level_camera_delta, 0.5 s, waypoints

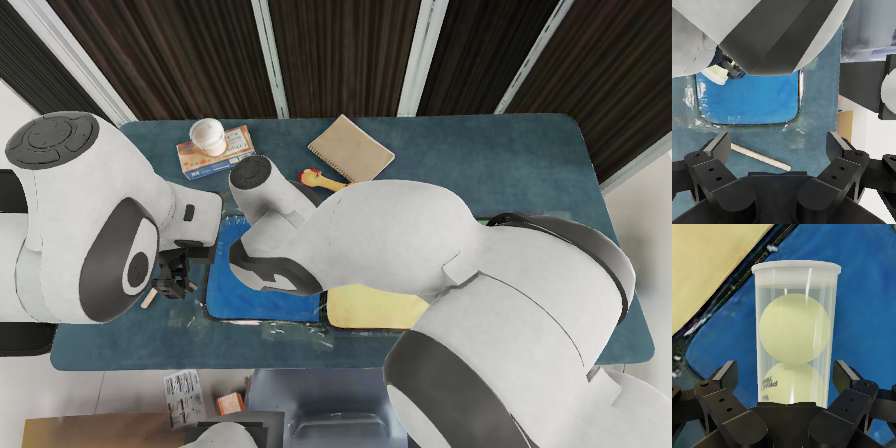R -134 812 309, 2 100 1, -72 2 -70, 85. L -238 562 187, -2 100 2, -3 1 -100, 85. Camera 877, -1 91 41, 100 1 0

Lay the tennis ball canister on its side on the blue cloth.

R531424494499500502499
